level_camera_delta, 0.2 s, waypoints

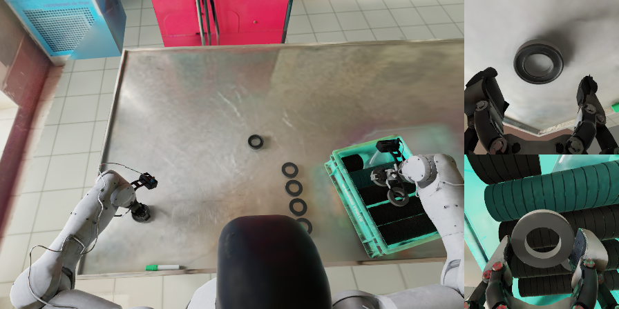R 560 942 408, -4 95 31, 99 1 11, 75. L -379 1046 310, 1 100 0, 78 -1 -62, 93. Camera 1096, -1 88 47, 100 1 0

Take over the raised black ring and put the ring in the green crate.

R501519499500501499485 L498514500500500501501
